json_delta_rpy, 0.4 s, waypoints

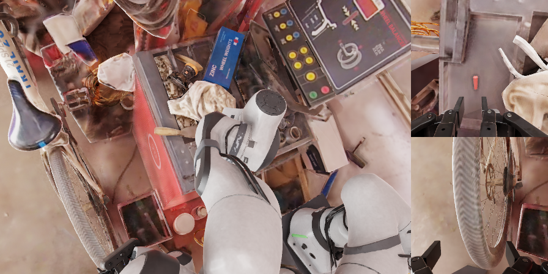R 204 230 -191, 40 31 -86, 17 -95 -26, 88. L 346 -262 72, -2 -12 -99, 100 1 -2, 27. Camera 218 148 924, 21 -35 -91, -44 -87 23

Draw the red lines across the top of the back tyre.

{"right": {"position": {"x": -0.4, "y": -0.8, "z": 0.0}, "rotation": {"roll": -0.3, "pitch": 0.0, "yaw": 0.1}}, "left": {"position": {"x": -0.6, "y": 2.2, "z": 0.9}, "rotation": {"roll": 0.8, "pitch": -0.6, "yaw": 0.4}, "grip": 0.30}}
